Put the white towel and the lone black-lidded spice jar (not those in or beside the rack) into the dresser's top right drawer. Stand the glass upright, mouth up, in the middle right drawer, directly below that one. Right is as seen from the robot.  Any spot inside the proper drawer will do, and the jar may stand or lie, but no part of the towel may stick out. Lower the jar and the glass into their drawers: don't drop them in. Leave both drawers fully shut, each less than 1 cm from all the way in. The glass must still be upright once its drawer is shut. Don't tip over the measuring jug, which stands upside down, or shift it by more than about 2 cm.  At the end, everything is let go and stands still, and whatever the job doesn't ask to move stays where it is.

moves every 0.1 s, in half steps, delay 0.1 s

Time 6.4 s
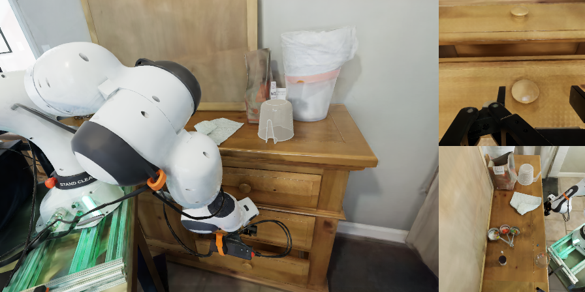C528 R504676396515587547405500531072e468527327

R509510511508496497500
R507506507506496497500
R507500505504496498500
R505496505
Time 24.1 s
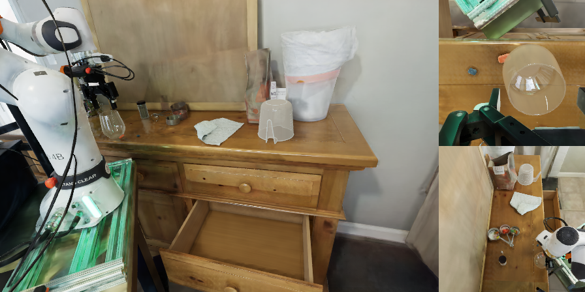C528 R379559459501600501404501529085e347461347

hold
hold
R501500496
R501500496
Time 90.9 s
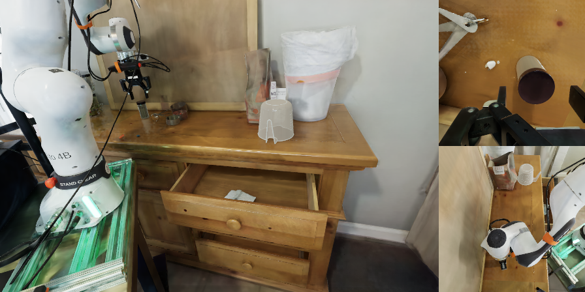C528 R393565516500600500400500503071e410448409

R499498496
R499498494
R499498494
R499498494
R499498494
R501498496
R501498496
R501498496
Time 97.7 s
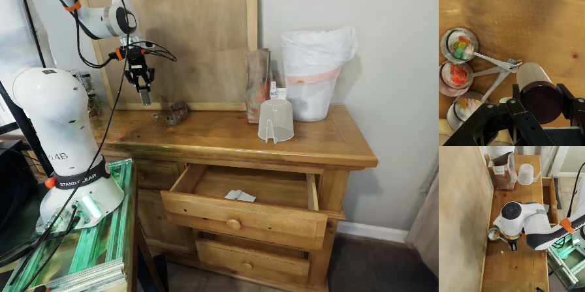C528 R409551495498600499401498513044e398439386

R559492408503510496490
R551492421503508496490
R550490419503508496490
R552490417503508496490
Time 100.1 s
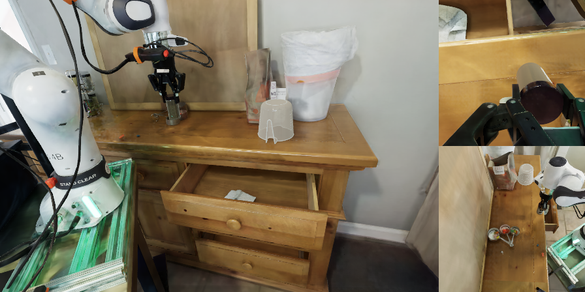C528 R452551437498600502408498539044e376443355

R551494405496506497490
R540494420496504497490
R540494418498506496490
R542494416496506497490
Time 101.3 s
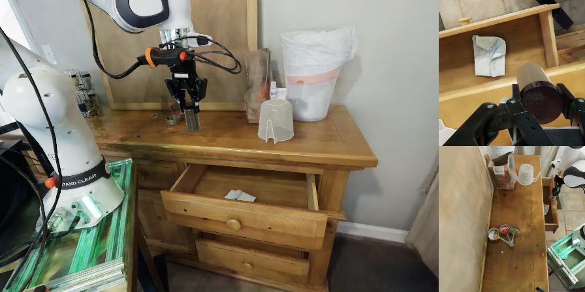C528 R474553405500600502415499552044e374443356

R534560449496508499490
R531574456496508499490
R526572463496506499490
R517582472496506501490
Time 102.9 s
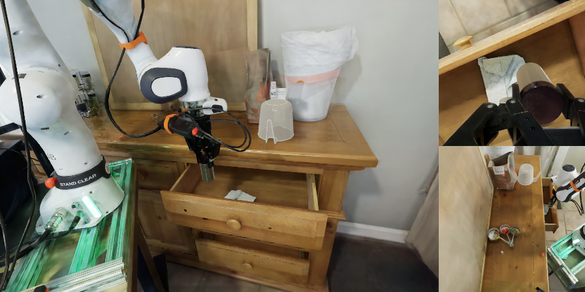C528 R479596397500600501424500565044e414439374

R468576514498504500490
R458584521
R462566521
R458570521
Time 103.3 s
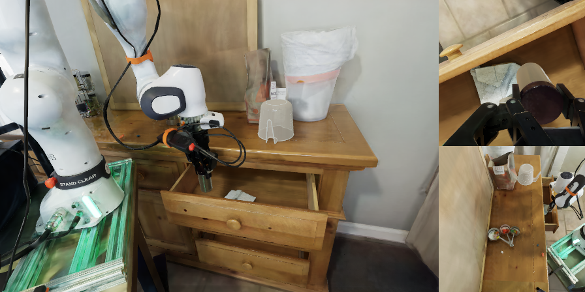C528 R474608398500600500425500567044e427444381

R454572522
R449578525
R450584520
R460582515
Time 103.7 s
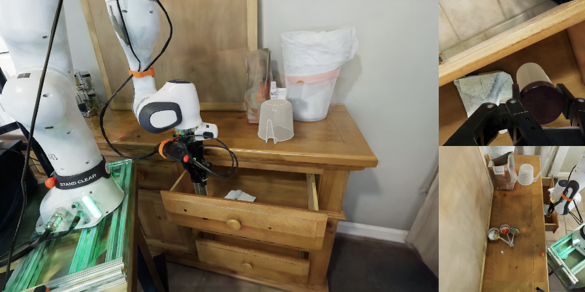C528 R468617401501600500425500566044e438450388

R471576512
R483558510
R491550511
R497542510
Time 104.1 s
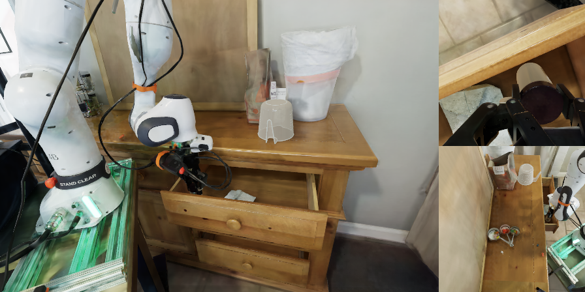C528 R465626401500600500425500566044e446458395

R497536510
R497532510
R495528511
R495526511
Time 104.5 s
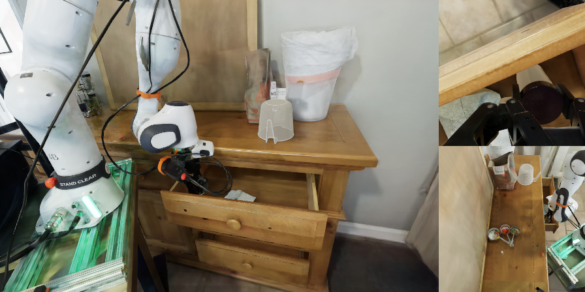C528 R465631401500600500425500566044e452463398

R495524509
R493524509
R493518509
R493512509
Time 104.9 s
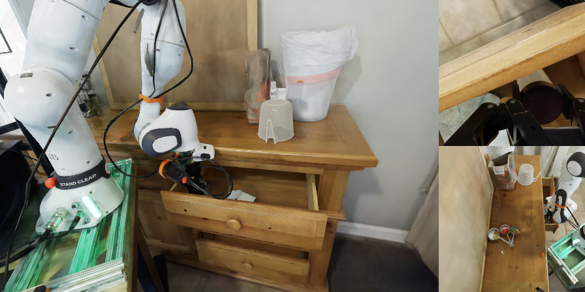C528 R465634401500600500425500566044e454466400

R495506509
R495502509
R495502507
R495502507
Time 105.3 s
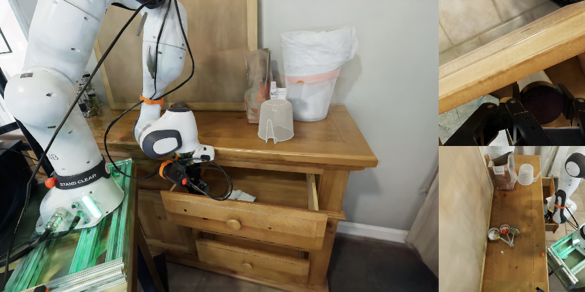C528 R465635402500600500426500567044e455468400

R495502505
R496502501
hold
hold
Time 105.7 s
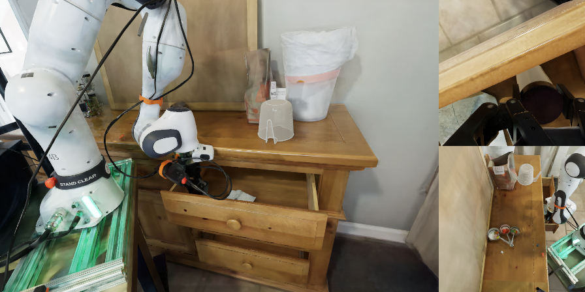C528 R465635403500600500425500567044e454468401

R498500496
R498500496
R499500496
R499500496
R499500496
R499500496
R499500496500502500521
R499500496500502500521
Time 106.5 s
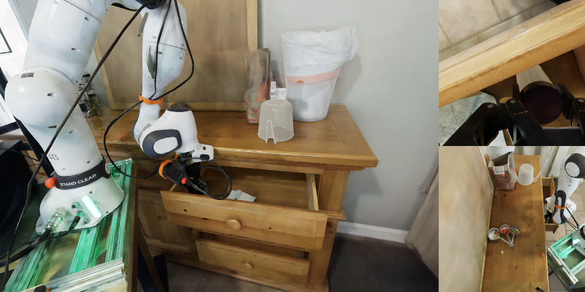C528 R465635403500600500425500567044e455468401

R499500496500502500521
R500500498500502500515
R504496499500500500507
R506496501
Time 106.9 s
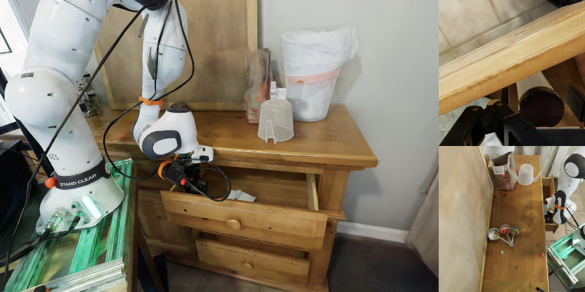C528 R464636402500600500426500567065e455468401

R506496501
R506496501
R504496501
R504496501
R502496502
R502496502
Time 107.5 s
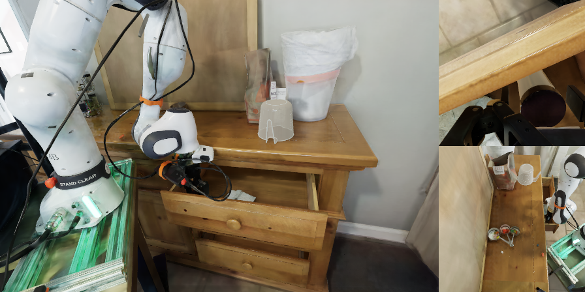C528 R465636402500600500426500567065e455468401

R500458502
R500420502
R506380487502494500500
R513352472504488498500
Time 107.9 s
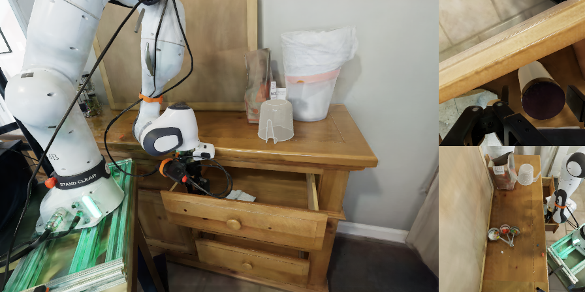C528 R466630403500600500426500567065e449462396

R519352445506482497500
R523362425508480497500
R523400408508480497490
R526434400506480497490e420454389
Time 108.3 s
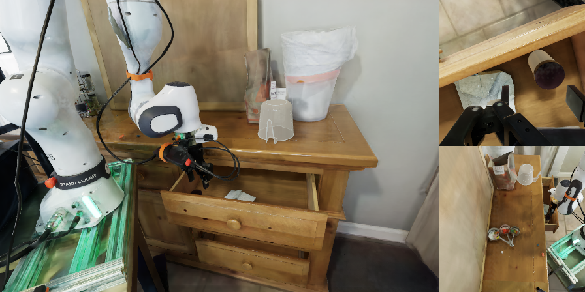C528 R471612396502600504421499561063e436448380

R527458396504480498493e447474412
R533476393504480498493e468488421
R537486391506480497492e482496424
R541492390506480497492e490502425
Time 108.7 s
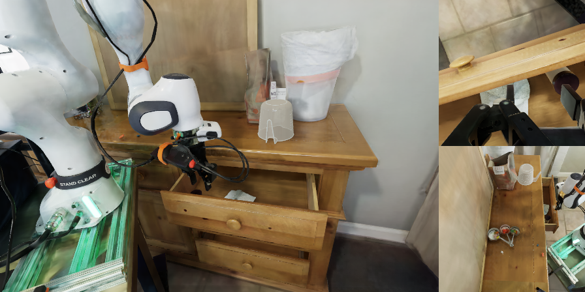C528 R475608383503600506417499556049e429444367

R534494419504484498500
R538502433506484497493
R540510449510484499493
R543516456512484498495
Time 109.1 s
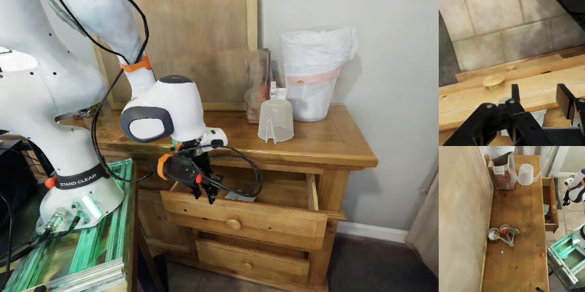C528 R480606367504600507413500549040e427444359

R550540462518482496492
R555560469521482493492
R546564484522484495494
R547582502525486493493
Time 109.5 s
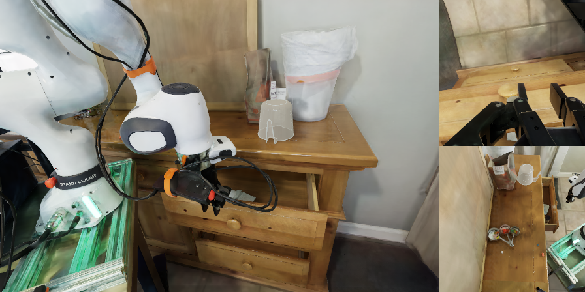C528 R484609358505599511410500543032e430447350

R546594514529486490493
R547606520531486488495
R537586522525490491500
R539592521525490489492
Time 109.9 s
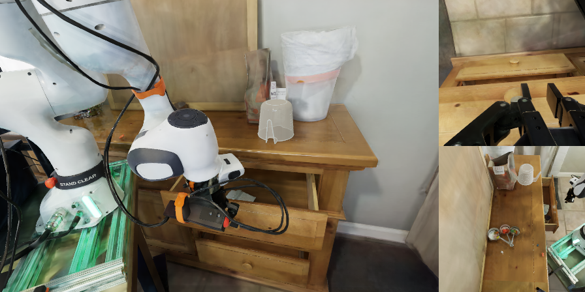C528 R488619357506598521407498537025e438457335

R541594523525490487492
R545602523525488487494
R537586522521492489500
R535562536521494489500
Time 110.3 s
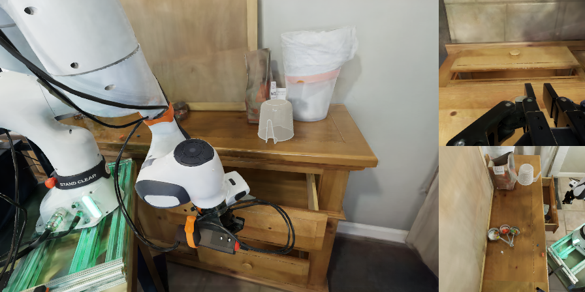C528 R492632357509595531405498531016e443472322

R533538550521498489500
R533520568521498489500
R536510578521500489500
R540506594521500489500
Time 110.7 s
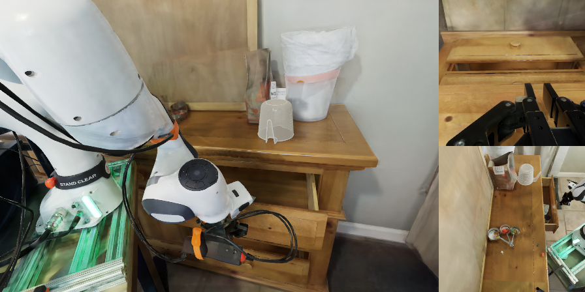C528 R494636361510592538405499530016e444480315

R544506605521500489500
R545506613521502491500
R547504631521500491500
R545504631521500493500
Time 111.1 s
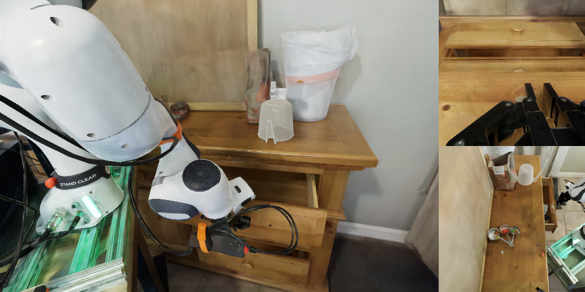C528 R497636370513589544404500529016e445485314

R548504641521502493500
R551502647521504493500
R545502635520504496500
R546502641518504496500
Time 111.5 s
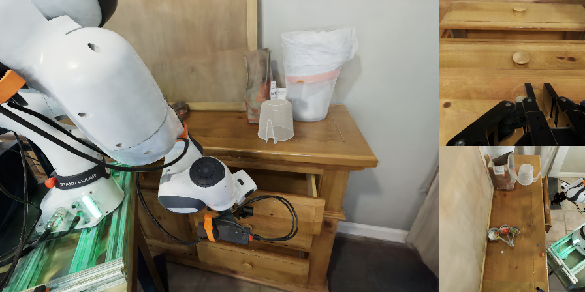C528 R501636382515586549404501528016e450489315

R546502643518504498500
R539502620514504498500
R537502618512504498500
R537500614510506499500
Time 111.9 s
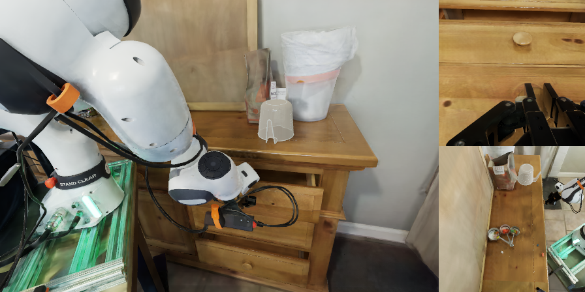C528 R505637394516584552404501527016e456493319

R530500597510506499500
R528500595510506501500
R526500593508506501500
R525500584508506501500
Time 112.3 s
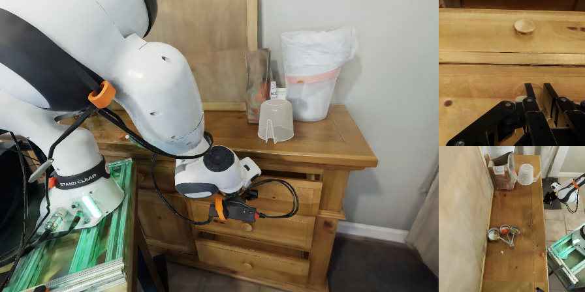C528 R508637400516584552404501528016e460494323

R522500582508504499500
R522500580508504499500
R520500578508506499500
R519500572508506501500
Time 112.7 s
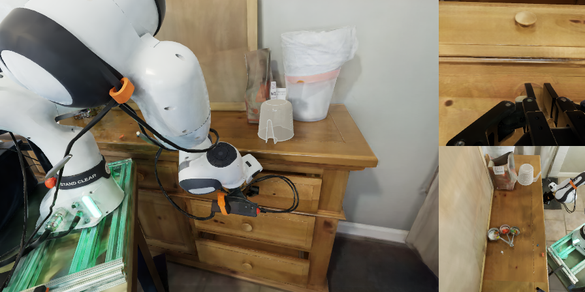C528 R509637404516584552404501527016e462494326

R513500559508506501500
R510500547508506501500
R507500537508506501500
R506500531508506501500
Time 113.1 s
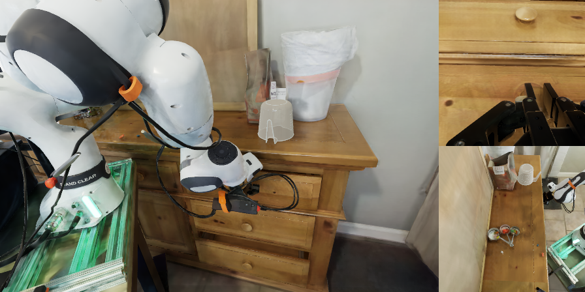C528 R510637406516584552404501528016e463495328

R506500531508506501500
R506500531508506501500
R506500531508506501500
R506500531508506501500
R506500531508504499500
R506500530506504499500
R505500526
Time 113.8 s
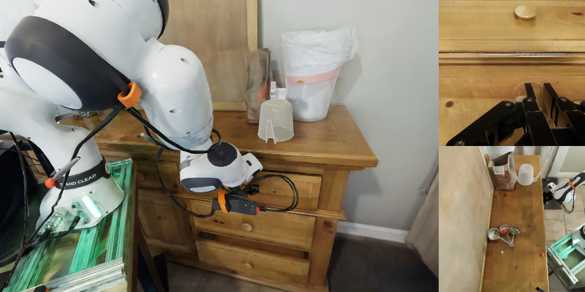C528 R510637407517582554405500530016e463496327

R502500518
R499500510
R499500504
R499500504
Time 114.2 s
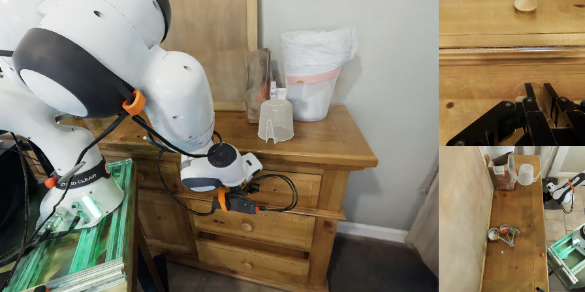C528 R510637409518582555405500531016e464497326

R499500504
R499500504
R499500504
R499500504
R499500504
R499500504
R499500504
R499500504
R491488479498498500518
R484474452498498500518
R482474450498498500515
R471458429498496500524
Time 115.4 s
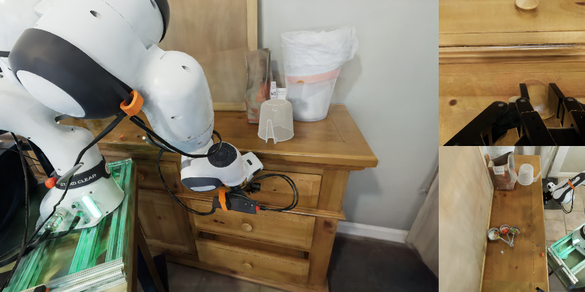C528 R512635409519581556405500533035e462497324

R458448409494494503517
R451430395492492503533
R446418388490492503524
R440412389488490503533
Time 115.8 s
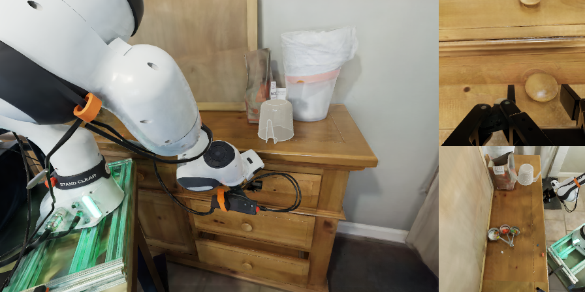C528 R512626402521578559406500534062e452492316

R434412393487490506525
R437442415485490506517
R441472435485492506508
R446498452485492506500
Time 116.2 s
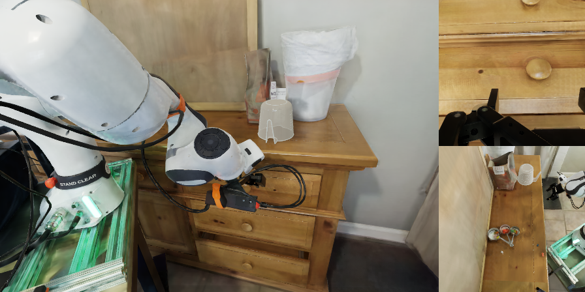C528 R509614393522578559406501534087e439484310

R453508464487492506500
R459510465487492506500
R463510462487492506500
R469510460486494504500
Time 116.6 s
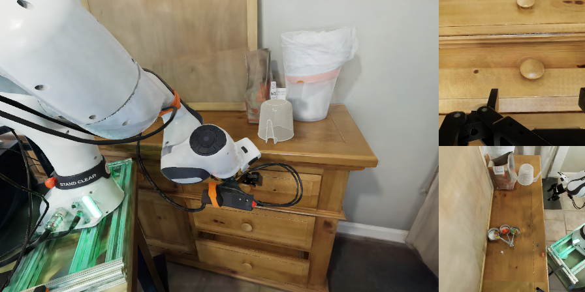C528 R506614393519579558405500531087e437481310

R477508465488496503500
R487504473492498501500
R494502487
hold
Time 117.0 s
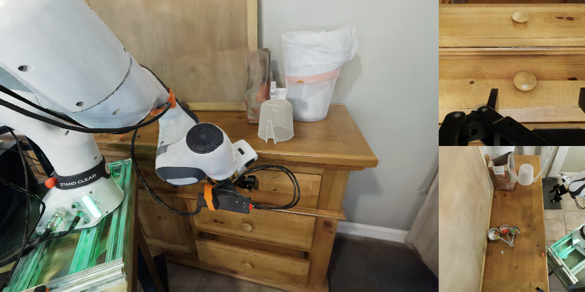C528 R503615388517582554404500529087e436478311

R502500504
R505500505
R505500505
R505500505
R505500505
R505500505
R505500505
R505500505
R505500505
R505500505
R505500505
R504500503
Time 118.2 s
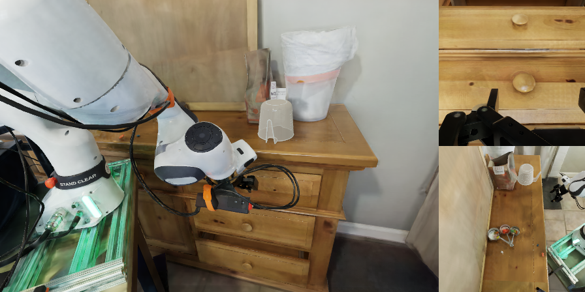C528 R503615388517582554404500529087e436477312

R506500501
R506500501
R504500499
hold
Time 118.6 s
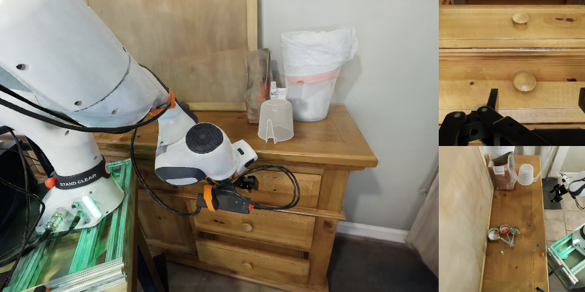C528 R503615388517582555404500530087e436478311

hold
hold
hold
hold
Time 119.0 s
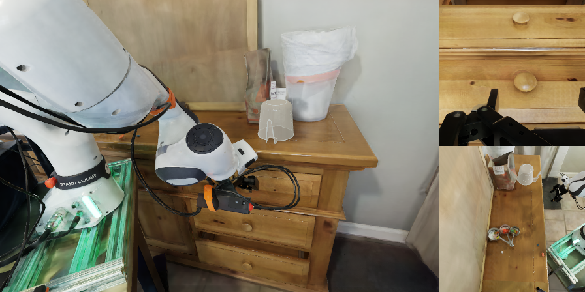C528 R503615388517582555404500530087e436478311

done
